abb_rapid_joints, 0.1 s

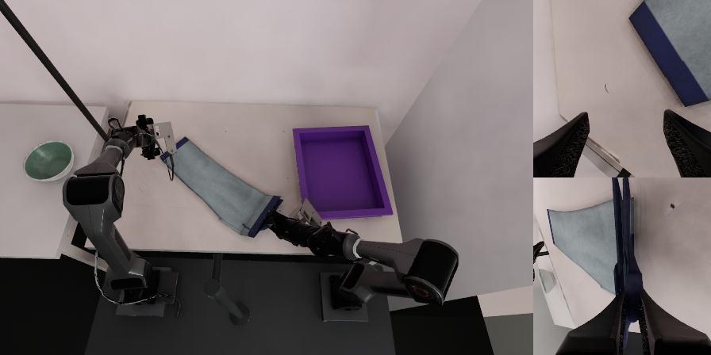R joints 54 73 -18 20 -6 69, 171 -64 67, 43 58 -70, -40 -57 -72, 12. L joints 7 108 -69 -6 22 89, 468 347 73, 54 10 -84, -81 -20 -55, 76. Camera -127 -43 936, 47 -1 -89, 2 -100 2
T_ROB_R: MoveAbsJ [53.9,73.4,-17.6,19.7,-6.0,68.7], vmax, fine, tool0;
T_ROB_R: g_MoveTo 11.6;
T_ROB_L: MoveAbsJ [7.5,107.9,-68.8,-5.9,22.4,88.8], vmax, fine, tool0;
T_ROB_L: g_MoveTo 75.9;

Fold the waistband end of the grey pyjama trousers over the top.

T_ROB_R: g_MoveTo 0.0;
T_ROB_L: MoveAbsJ [9.7,110.4,-74.6,-16.1,31.8,91.1], vmax, fine, tool0;
